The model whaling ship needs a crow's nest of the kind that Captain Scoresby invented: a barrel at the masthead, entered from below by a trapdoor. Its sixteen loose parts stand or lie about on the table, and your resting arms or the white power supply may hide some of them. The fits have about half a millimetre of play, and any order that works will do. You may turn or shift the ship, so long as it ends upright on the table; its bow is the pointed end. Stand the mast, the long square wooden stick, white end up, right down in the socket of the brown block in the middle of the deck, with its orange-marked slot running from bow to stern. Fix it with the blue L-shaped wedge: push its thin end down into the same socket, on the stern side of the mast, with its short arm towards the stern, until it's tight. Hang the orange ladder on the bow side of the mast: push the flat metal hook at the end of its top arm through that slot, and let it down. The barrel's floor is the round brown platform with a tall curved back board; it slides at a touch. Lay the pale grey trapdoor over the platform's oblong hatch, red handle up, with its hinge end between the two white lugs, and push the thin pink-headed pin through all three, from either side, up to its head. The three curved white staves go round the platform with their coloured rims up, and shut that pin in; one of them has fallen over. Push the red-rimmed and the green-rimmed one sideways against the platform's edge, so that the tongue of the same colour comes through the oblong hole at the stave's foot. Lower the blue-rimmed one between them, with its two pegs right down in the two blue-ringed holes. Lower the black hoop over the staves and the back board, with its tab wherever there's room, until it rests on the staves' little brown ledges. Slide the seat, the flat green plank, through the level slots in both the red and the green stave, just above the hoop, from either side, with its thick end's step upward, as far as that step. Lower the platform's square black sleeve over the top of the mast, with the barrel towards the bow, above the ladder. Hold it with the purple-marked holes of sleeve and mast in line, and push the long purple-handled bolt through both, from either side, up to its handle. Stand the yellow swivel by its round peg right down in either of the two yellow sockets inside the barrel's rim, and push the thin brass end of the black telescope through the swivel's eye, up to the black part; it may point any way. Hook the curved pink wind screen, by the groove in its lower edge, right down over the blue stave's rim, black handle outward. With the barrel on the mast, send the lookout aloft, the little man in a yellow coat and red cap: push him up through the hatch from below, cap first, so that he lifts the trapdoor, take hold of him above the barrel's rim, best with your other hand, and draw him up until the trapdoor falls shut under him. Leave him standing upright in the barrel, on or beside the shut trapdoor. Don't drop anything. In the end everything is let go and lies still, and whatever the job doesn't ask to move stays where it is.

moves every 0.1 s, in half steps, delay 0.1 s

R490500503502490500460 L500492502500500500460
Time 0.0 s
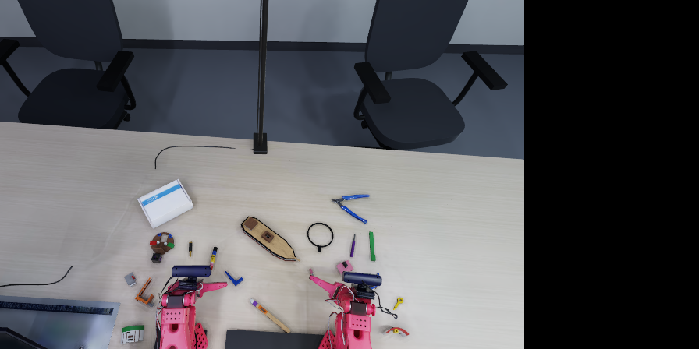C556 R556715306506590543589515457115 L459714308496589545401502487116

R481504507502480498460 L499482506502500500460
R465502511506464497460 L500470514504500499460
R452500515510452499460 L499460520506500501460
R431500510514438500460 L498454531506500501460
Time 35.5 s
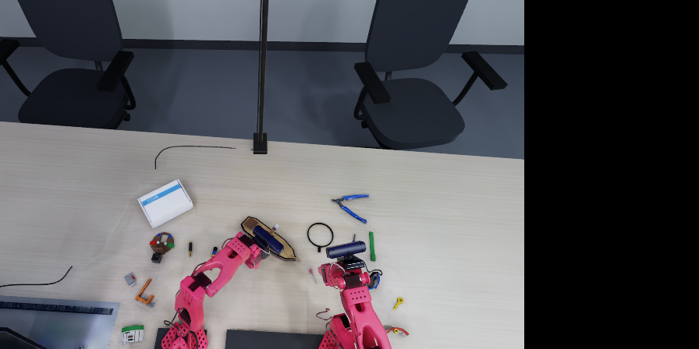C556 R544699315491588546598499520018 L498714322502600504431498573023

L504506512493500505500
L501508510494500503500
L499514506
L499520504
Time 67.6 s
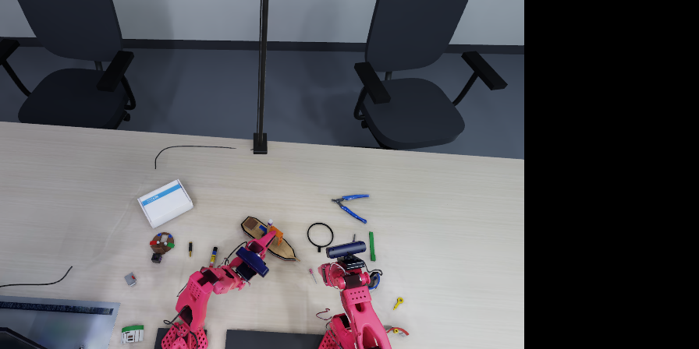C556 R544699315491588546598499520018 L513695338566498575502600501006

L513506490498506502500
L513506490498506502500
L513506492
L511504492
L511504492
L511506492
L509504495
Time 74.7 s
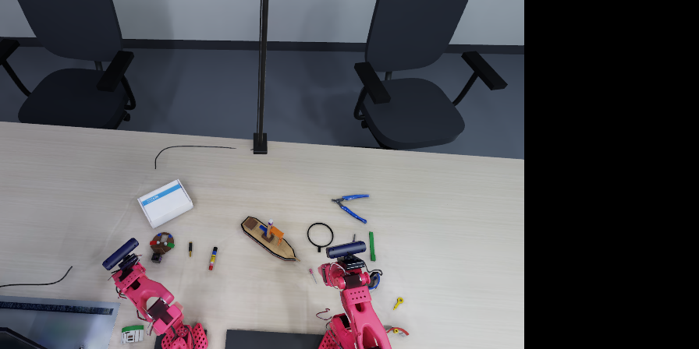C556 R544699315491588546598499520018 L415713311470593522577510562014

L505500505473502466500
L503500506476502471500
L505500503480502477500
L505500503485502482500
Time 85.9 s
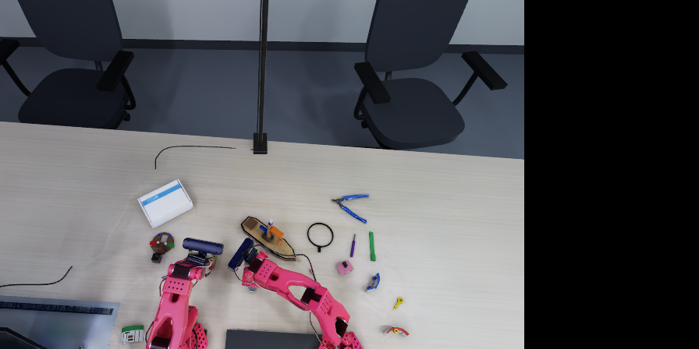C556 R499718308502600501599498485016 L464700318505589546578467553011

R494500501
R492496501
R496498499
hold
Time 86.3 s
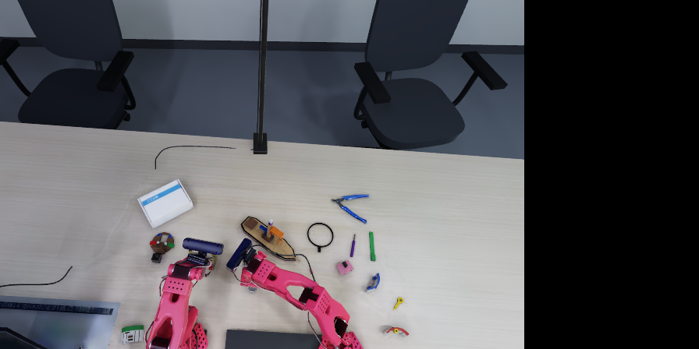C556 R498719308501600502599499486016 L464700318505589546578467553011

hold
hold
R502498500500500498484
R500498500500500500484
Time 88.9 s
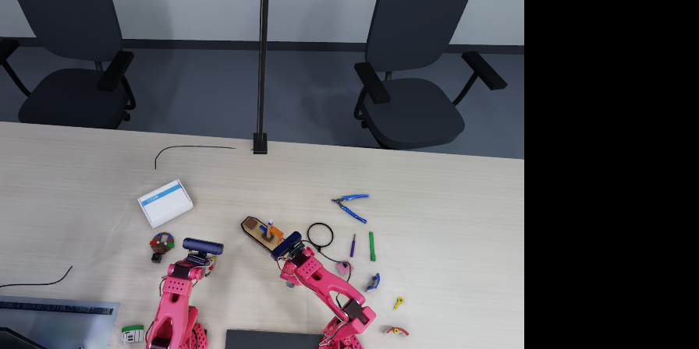C556 R525709308502600499590498456003 L464700318505589546578467553011

R548520483502520502498
R536518486500516500498
R527516488500512500498
R527516488502512502498
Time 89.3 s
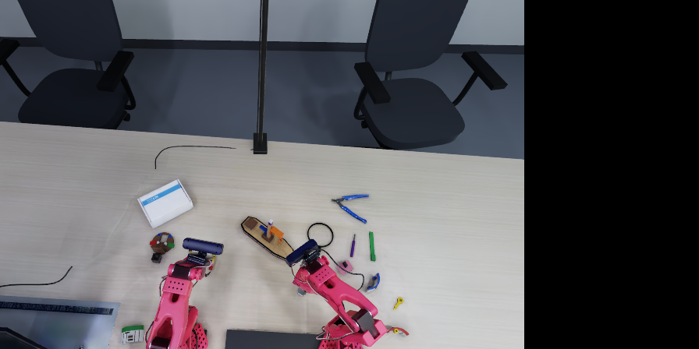C556 R532712304502600499585498448003 L464700318505589546578467553011

R525516488502512502498
R513510494502508502498
R508512499500504500498
R506516501
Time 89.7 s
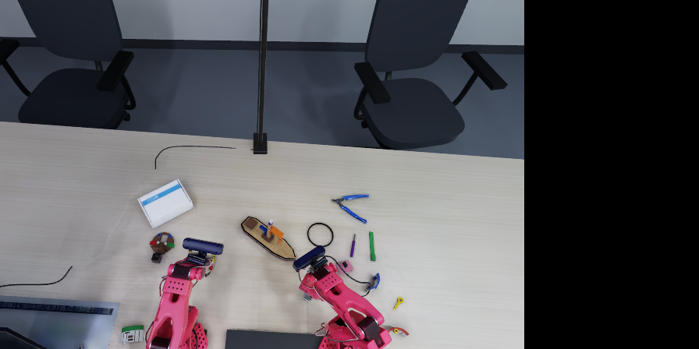C556 R535714303501600500583499444003 L464700318505589546578467553011

R506516499500504500498
R506516497
R506514499498504500498
R506512499
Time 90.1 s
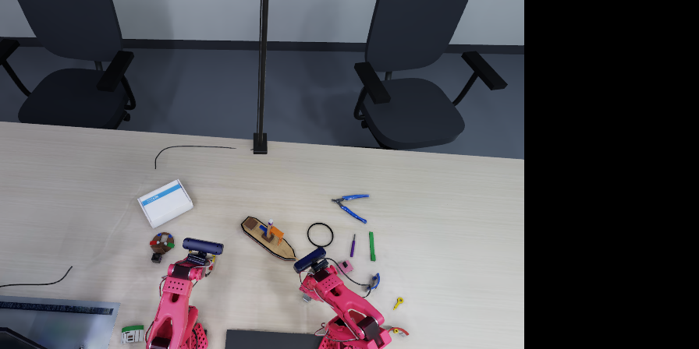C556 R535717302501600500583499444003 L464700318505589546578467553011

R502512502
R502510502
R504506501
R502504502
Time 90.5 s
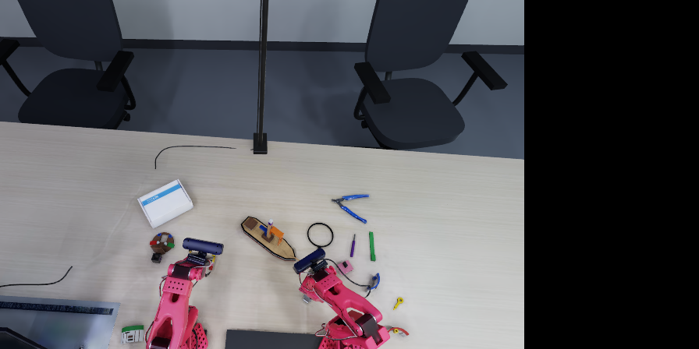C556 R535718302501600500582499443003 L464700318505589546578467553011

R502504502
R502504500
R502502500
hold
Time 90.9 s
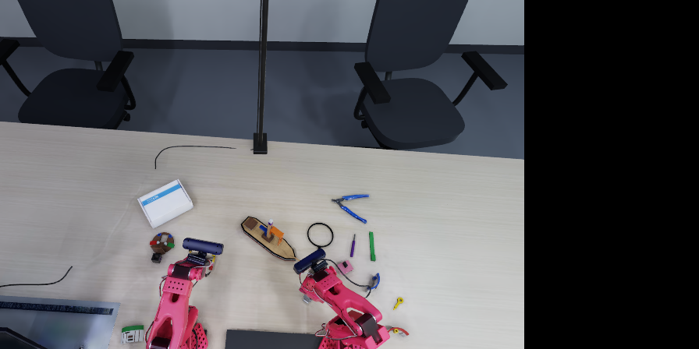C556 R535719302501600500582499443003 L464700318505589546578467553011

hold
R502502500500502500514 L488502500497502507506
R502502500500502500508 L478502499494504511506
R500500502500500500505 L457502496490506518500
L441504495487508524500
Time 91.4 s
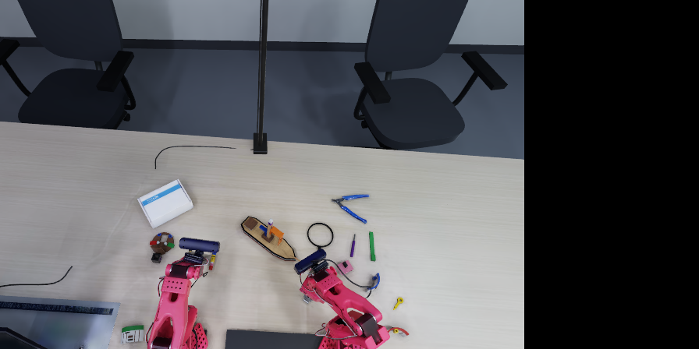C556 R536719302501600500582499443011 L458701318499590544581475553016

R500496500 L425506485480510525500
R502494498500498500500 L413506475476512526500
R502480500502498502500 L415506462471514521500
R500468502 L420506451470516515500
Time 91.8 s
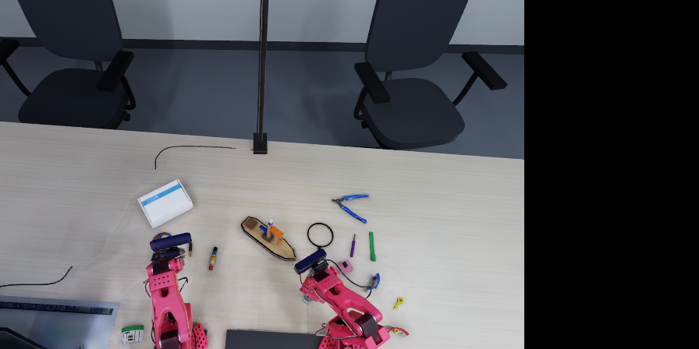C556 R536718302501600500582499442011 L441702312485595528588500547016

R502464514509506505500 L429506442471516508500
R504460526518514510500 L436506435472516502500
R514454542533526515500 L449504429473518496500
R523448557548534521500 L458504423476518491500
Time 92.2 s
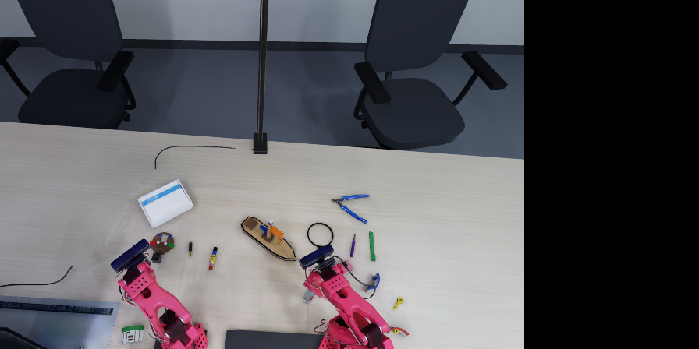C556 R538710307495599513574513434011 L427704298484598509594512533016

R528450550545530518500 L470506422482518487500
R530454540540526512500 L480506420485518484500
R523462529529520508500 L490504433491516483500
R517472518521514505500 L498504444496512484500
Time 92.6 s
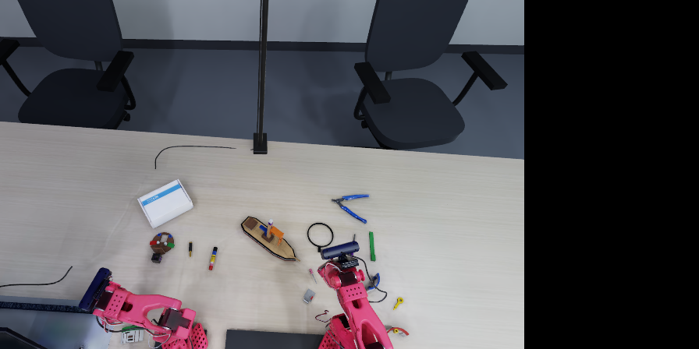C556 R543701315491591540558537428011 L422705282495600499598505519016

R507484509512506502500 L500502462499508490500
R501492506 L502500475499506494500
L500500488
hold
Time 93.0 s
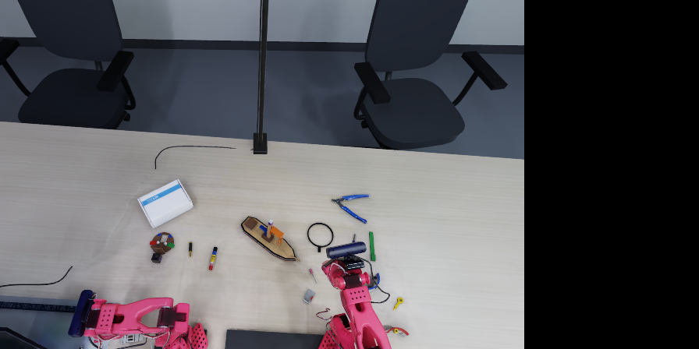C556 R544699317492589545555542428011 L423706276500600498599500515016

hold
hold
hold
hold
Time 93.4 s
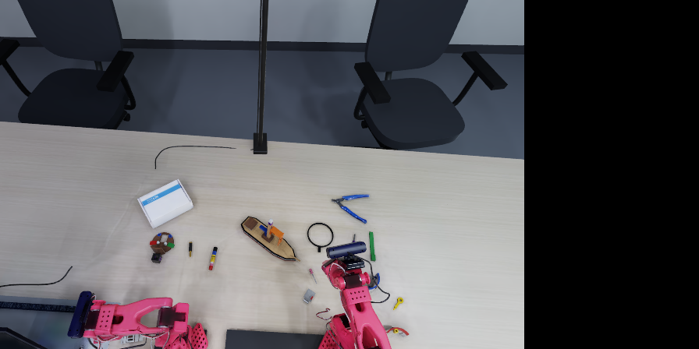C556 R544699317492589546555542428011 L422706276500600498599501514016

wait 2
L502508502
L503516506500504500500
L507526505
L509532503
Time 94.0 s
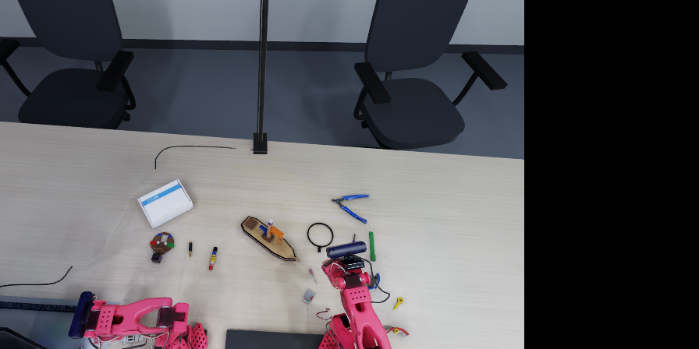C556 R544699317491588546555543428011 L423708276500600498599500514016

L507520503
L505518503
L502524502
L504524501
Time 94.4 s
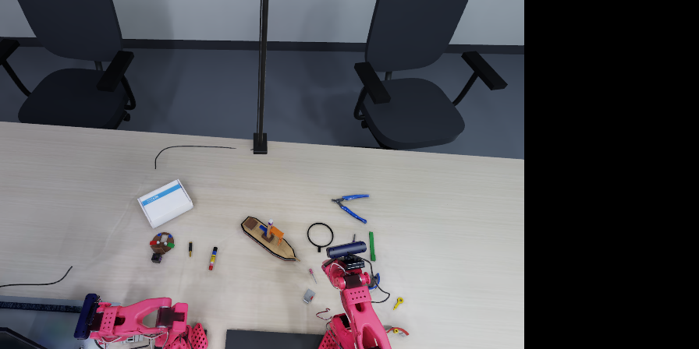C556 R544699317491588546555543428011 L423712276500600498599501514016

L504512501
L504510501
L504514499
L504516497500498498500
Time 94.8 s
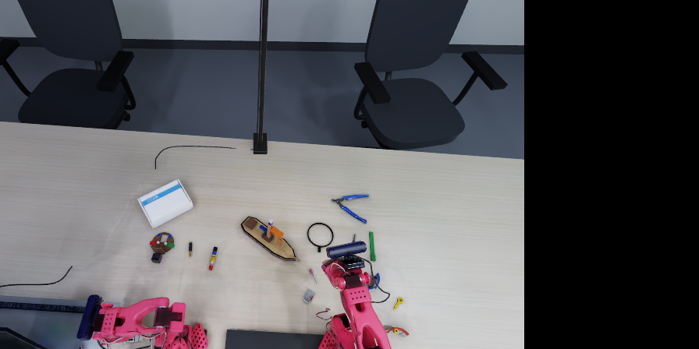C556 R544699317491588546555543428011 L423715276500600498599500514016

L500510500
L496504501500500502500
L494502501
L494502501
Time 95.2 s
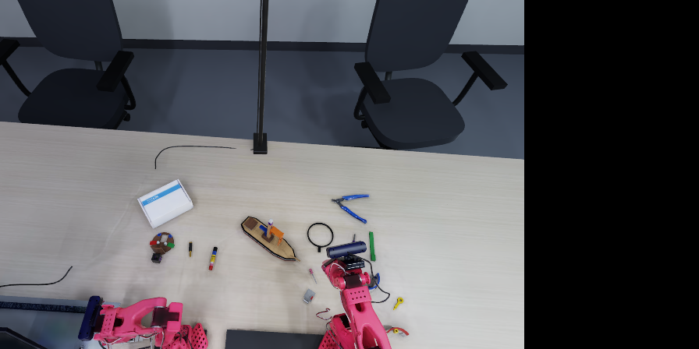C556 R544699317491588546555543428011 L423716276500600498599500514016

hold
hold
hold
hold
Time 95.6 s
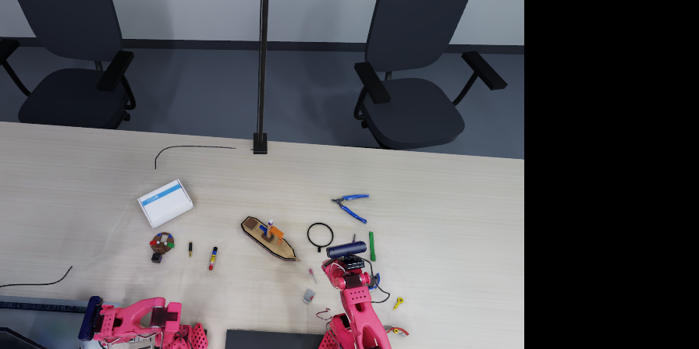C556 R544699317491588546555543428011 L423716276501600498599500514016

hold
hold
L500500500500500500484
L500500500500500500484
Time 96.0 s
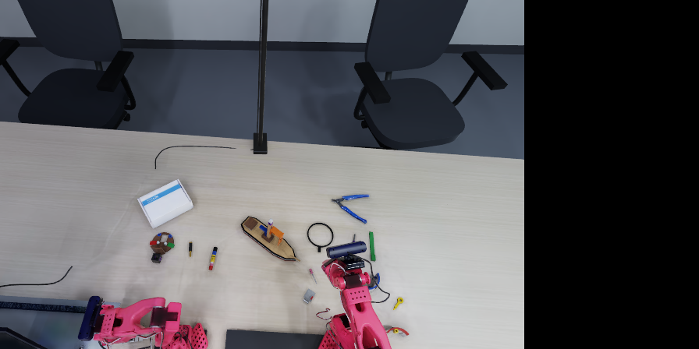C556 R544699317491588546555543428011 L423716276500600498599500514009

L500500500500500500492
L502502500500500498492
L502502500500500498492
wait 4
L500490500
L500480500
L496470513499504508492
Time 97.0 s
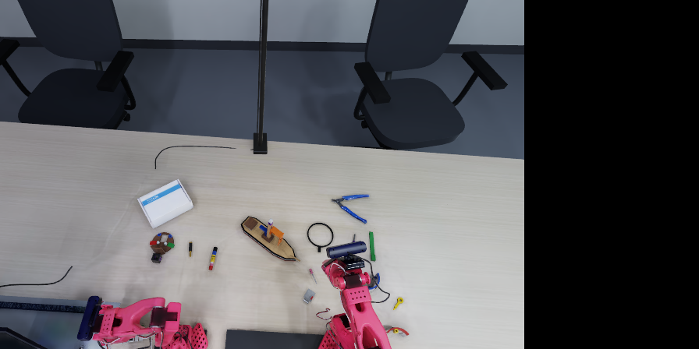C556 R544699317491588546555543428011 L423715276502600498599498513009

L492462526500508514492
L495464559504518526492
L497468585512526537492
L519468600519534536492
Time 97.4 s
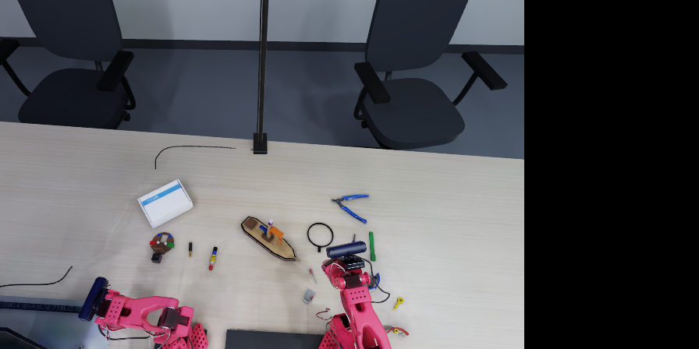C556 R544699317491588546555543428011 L422708288485599502599515500009

L536466606529536532492
L560464602540538526492
L577464596547542519492
L594466577552544506492
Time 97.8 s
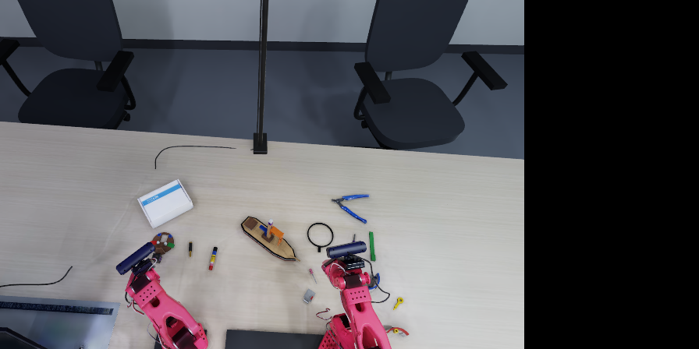C556 R544699317491588546555543428011 L433700310471589536590538479009

L608466563554544494492
L618468543550546480492
L621466526546548471492
L610472518538544468492
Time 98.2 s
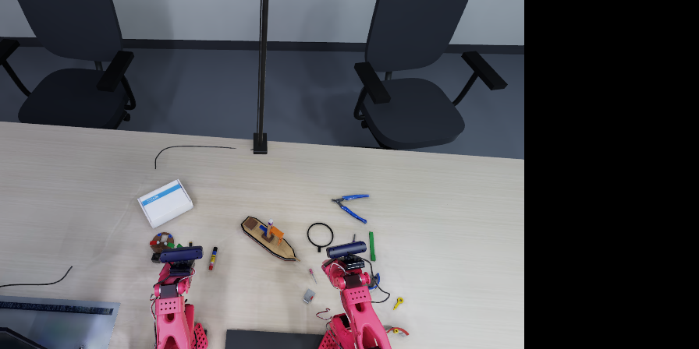C556 R544699317491588546555543428011 L458693321500569572585538463009

L599478516530540467492
L588492519518532471492
L578504523509526476492
L570516524503520481492
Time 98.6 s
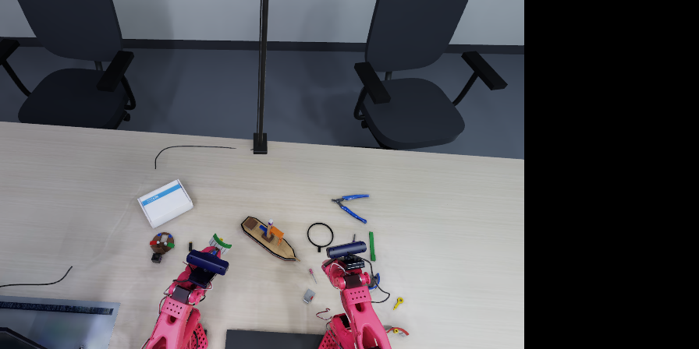C556 R544699317491588546555543428011 L478690326532553578581528448009

L564520525504516483492
L563530517502516484492
L562534509502516484492
L558538495502516484492
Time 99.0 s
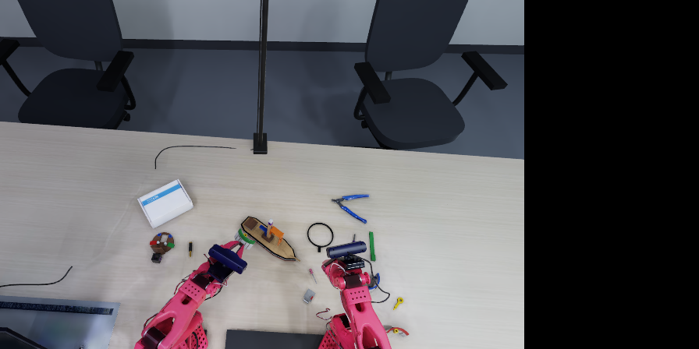C556 R544699317491588546555543428011 L491696330548546575576520439009

L557538487501518482492
L549542478500516484492
L544540471497516482492
L533536463498516484492
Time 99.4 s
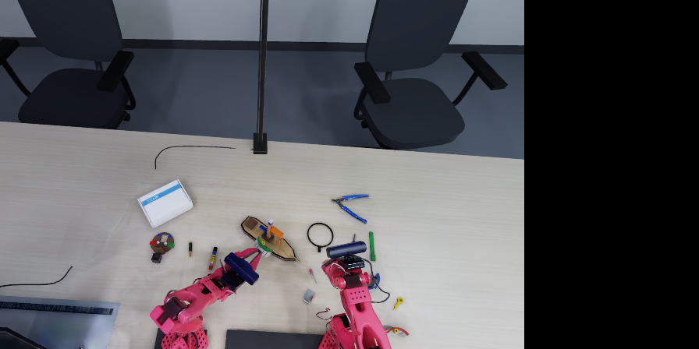C556 R544699317491588546555543428011 L503704327563538568570511429009

L526534460498516484492
L520528461496514484492
L514522461496514486492
L507518465499512490492
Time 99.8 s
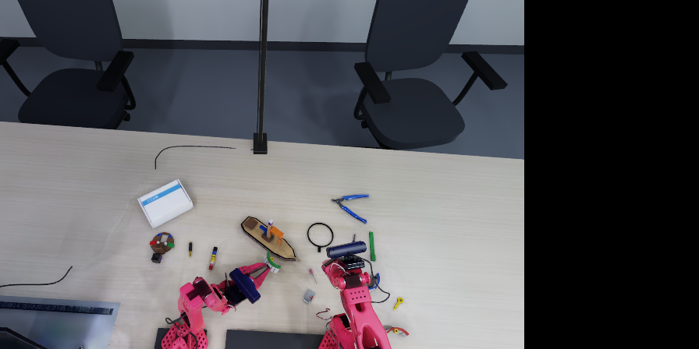C556 R544699317491588546555543428011 L507710319574531560562503422009

L503516469497510492492
L504518483497506492492
L503520493
L506512499
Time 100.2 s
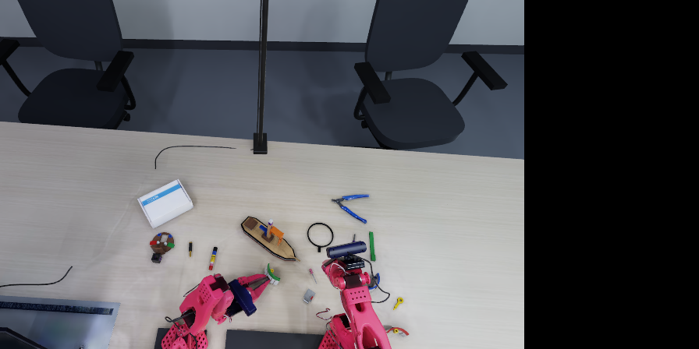C556 R544699317491588546555543428011 L507715314577531556559500419009

L506508501
L504502501
L504500499
hold
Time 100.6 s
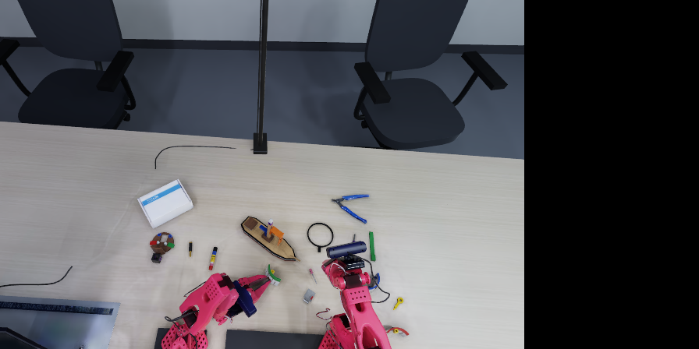C556 R544699317491588546555543428011 L508716315577529556559500419009

hold
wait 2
L502500500500500498514
L502500500500500500510
L500500500500500500508
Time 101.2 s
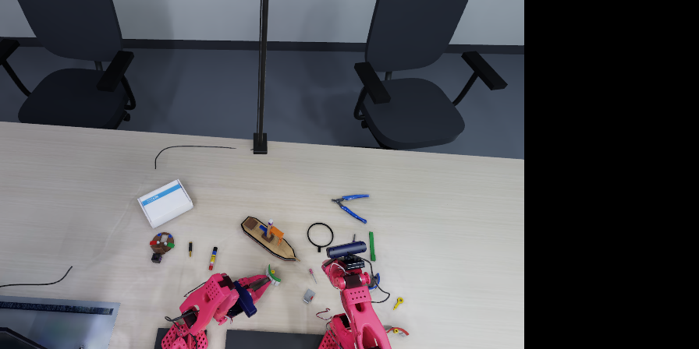C556 R544699317491588546555543428011 L508717314577529556559499419018

hold
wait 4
L498498500
L500496498
L497498496
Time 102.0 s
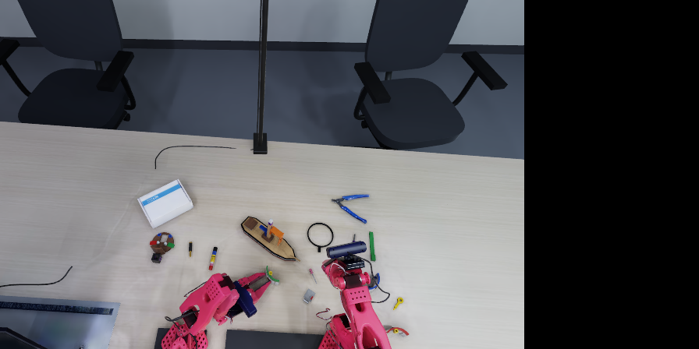C556 R544699317491588546555543428011 L508716314578529556559499419018

L497498496
L497500496
L497500496
L495498495498500502500
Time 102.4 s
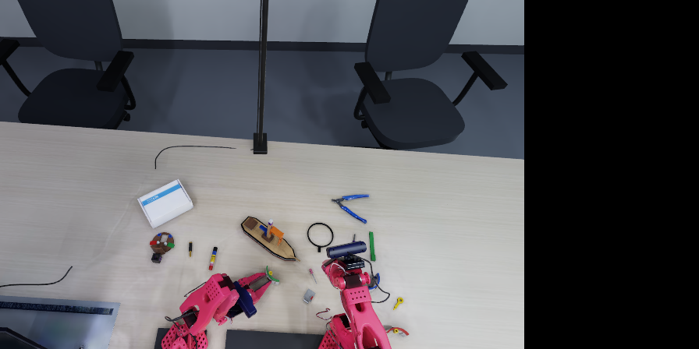C556 R544699317491588546555543428011 L508716314578528556558499419018

L495500495
L489498492495500507500
L480498485492500511500
L482498489490500514500
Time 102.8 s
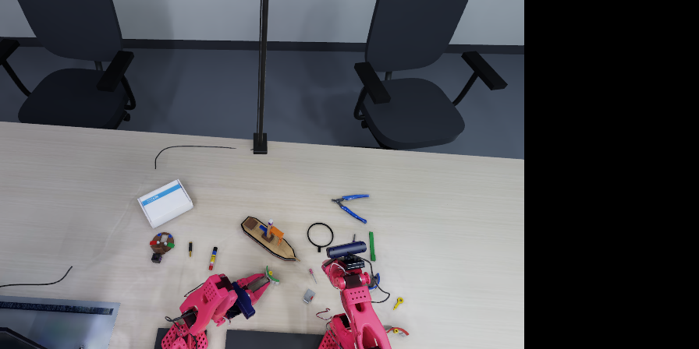C556 R544699317491588546555543428011 L506715312577532555558499419018

L489498492490500516500
L493496495490500514500
L493498495490500514500
L493498495492500513500
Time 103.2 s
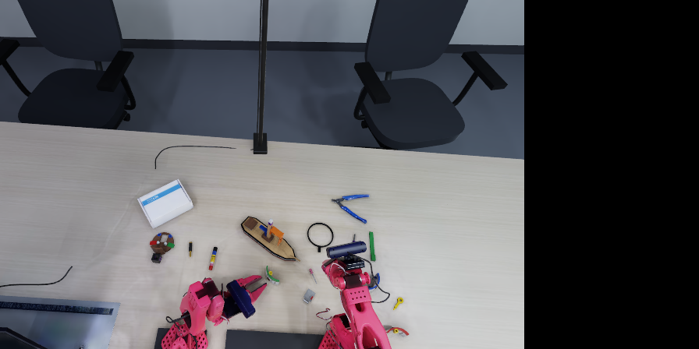C556 R544699317491588546555543428011 L505714311574543552558499419018

L493498497492500513500
L493498497492500511500
L493498497492500511500
L495496497492500511500
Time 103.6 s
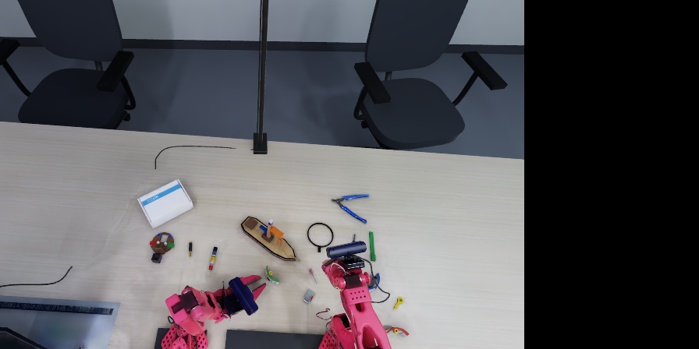C556 R544699317491588546555543428011 L504713311570552549558499419018

L498494498492500511500
L498494498492500511500
L498492500494500511500
L498492498492500513500
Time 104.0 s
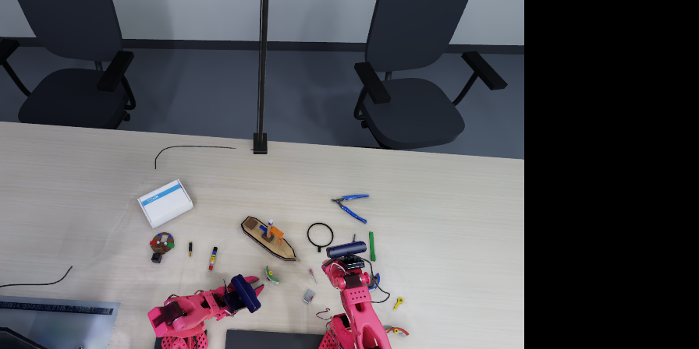C556 R544699317491588546555543428011 L503713310564563545558499419018

L498490498490500514500
L484486517490488512500
L470484533492476511500
L441478549490458512500
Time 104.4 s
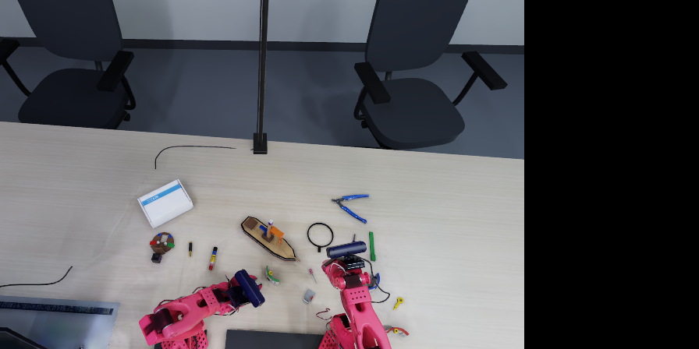C556 R544699317491588546555543428011 L499711312553573543564499423018

L418472559488446512500
L398466550486438512500
L386460533482436513500
L395462512483442509500
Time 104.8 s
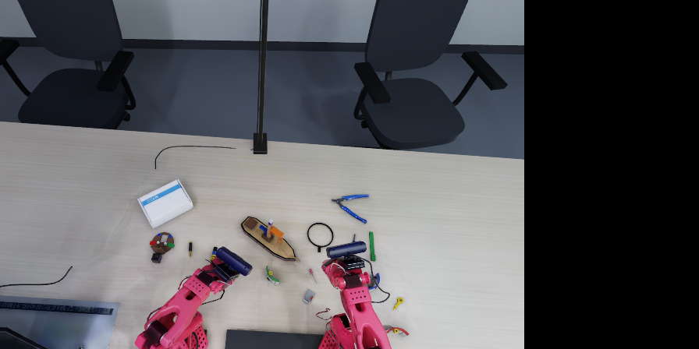C556 R544699317491588546555543428011 L476704322520585550593500463018

L408466493487448506500
L436476489490464503500
L462482489494478501500
L481490495498488500500
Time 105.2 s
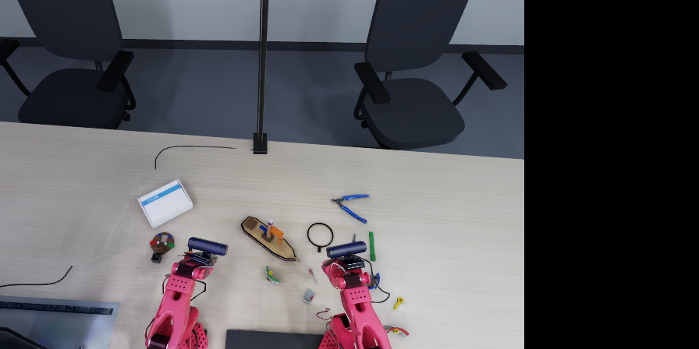C556 R544699317491588546555543428011 L464700320506589546599500485018

L494496501
hold
hold
hold
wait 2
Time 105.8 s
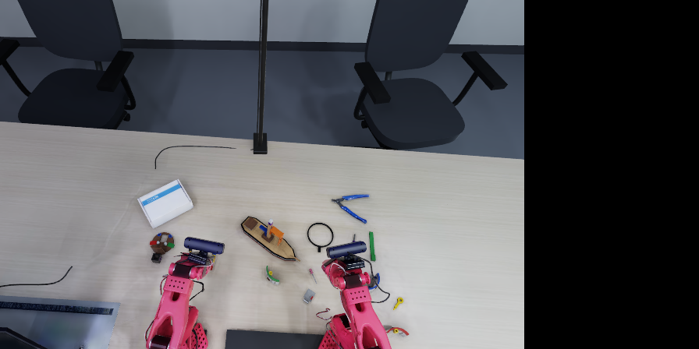C556 R544699317491588546555543428011 L464700320506588546599500487018

hold
hold
R494508499499488496500
R486514498499478492500
R474512504506462489500
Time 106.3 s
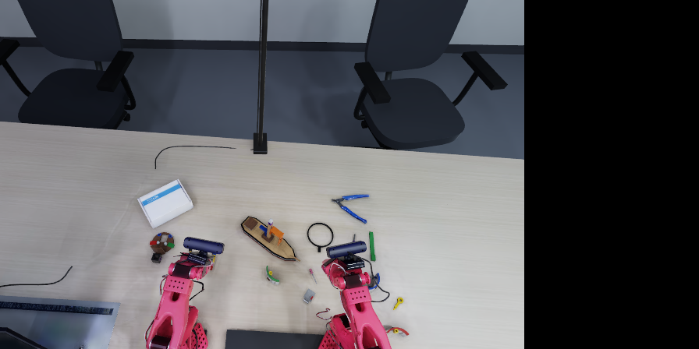C556 R544699318490587548560544433011 L464700320506588547599500487018

R465512507512450484500
R452516505515436480500
R444516502521424477500
R441516497527422476500
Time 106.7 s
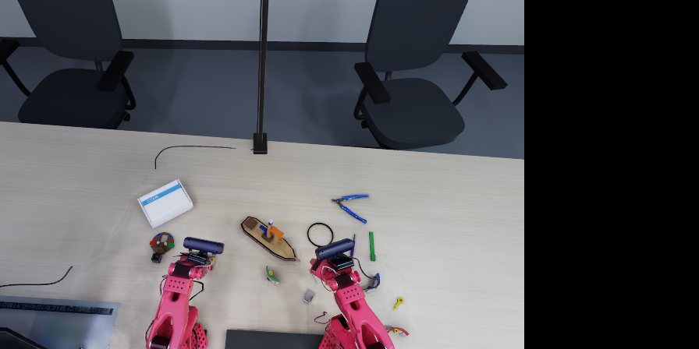C556 R534701320479582553588539474011 L464700320506588547599500487018

R438518493529422476500
R439518485529422476500
R440516479531424475500
R444516474535426477500
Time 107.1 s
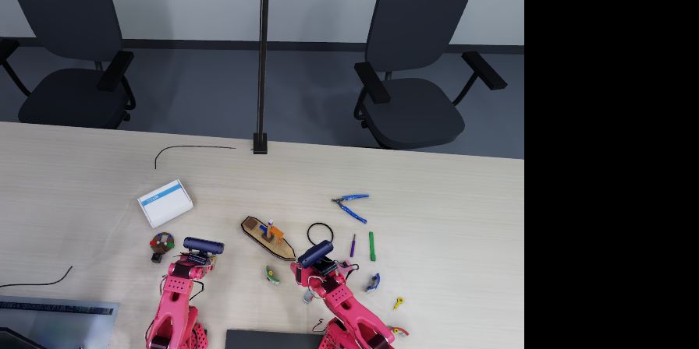C556 R519703317459572555589518543011 L464700320506588547599500487018

R447516469537426478500
R457514468532438483500
R465512471526450486500
R476508477519464489500
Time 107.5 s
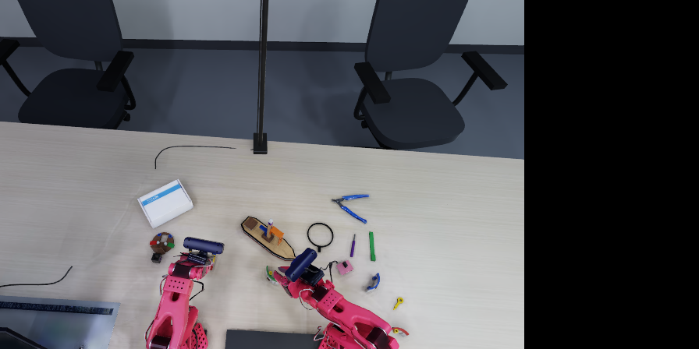C556 R510705312445565552566496575011 L464700320506588547599500487018

R485508482511476492500
R493506491506488497500
R499506494
R501506496
